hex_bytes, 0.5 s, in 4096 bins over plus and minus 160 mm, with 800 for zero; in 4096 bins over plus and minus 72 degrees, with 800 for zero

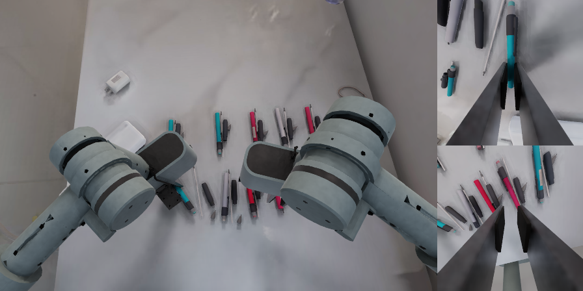R 117 510 92, 0 100 -1, 97 -1 -24, 18. L -83 559 126, 16 98 12, -80 20 -57, 9. Camera 580, 2 94 35, 100 -2 0

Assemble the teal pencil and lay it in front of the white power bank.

7E152C8697FC807714CBA9BCA7B68B96B8959D5FFF
